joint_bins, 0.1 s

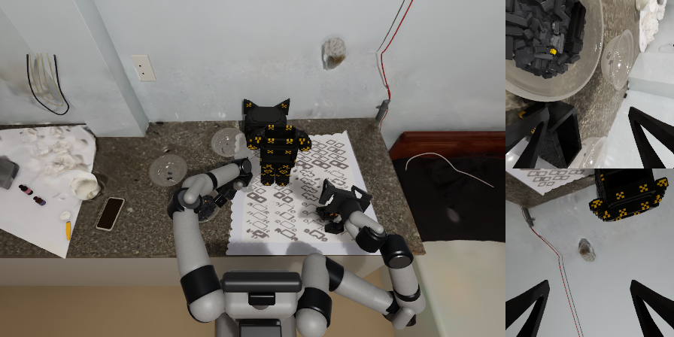R joints 27 75 123 -136 23 -47 -85, 274 -242 425, 93 0 -36, 10 96 27, 88. L joints -93 17 -96 -74 -35 -60 -90, 464 174 108, 30 75 -59, 30 51 81, 89. Camera -121 22 1140, 54 -1 -84, -1 -100 0

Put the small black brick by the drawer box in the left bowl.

128 128 128 128 128 128 128 255 130 119 125 135 130 117 123 254
